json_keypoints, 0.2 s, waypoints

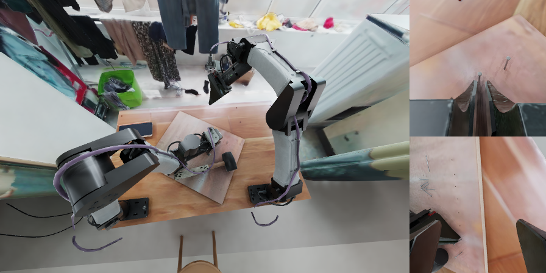R 429 -98 125, -7 71 -71, 68 -48 -55, 87. L 252 -109 30, 42 -88 -23, -90 -43 0, 9. Camera 60 5 565, 38 -8 -92, -10 -99 5
{"right": {"points": [438.0, -182.9, 209.5, 392.6, -72.7, 154.4, 465.6, -124.0, 95.4]}, "left": {"points": [201.8, -3.1, 57.0, 239.1, -114.8, 29.8, 265.1, -102.4, 29.8]}}

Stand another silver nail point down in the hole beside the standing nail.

{"right": {"points": [438.0, -182.9, 209.7, 392.6, -72.6, 154.6, 465.7, -123.8, 95.6]}, "left": {"points": [192.1, 15.4, 89.5, 237.2, -89.1, 48.9, 261.6, -75.2, 50.0]}}
